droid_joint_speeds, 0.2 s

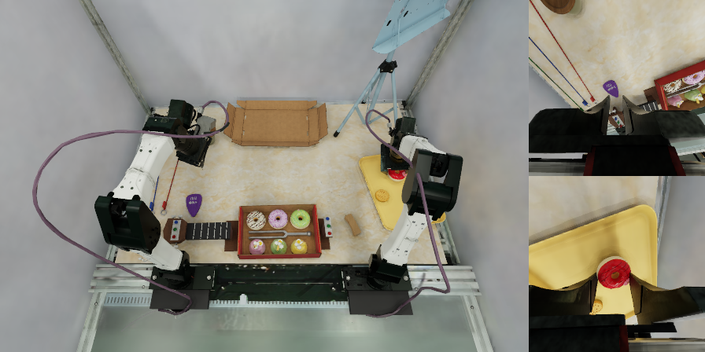R joints -14 110 72 -29 13 -11, 385 -449 31, 30 -31 -90, -16 -95 28, 60. L joints -8 90 86 -65 6 15, 330 255 189, 34 -15 -93, -42 -91 0, 24. Camera -162 0 960, 50 4 -87, 1 -100 -4

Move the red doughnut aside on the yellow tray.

[0.00, 0.00, 0.00, 0.00, 0.01, 0.02, 0.11, 0.00, 0.00, 0.00, 0.00, 0.00, 0.00, 0.73]
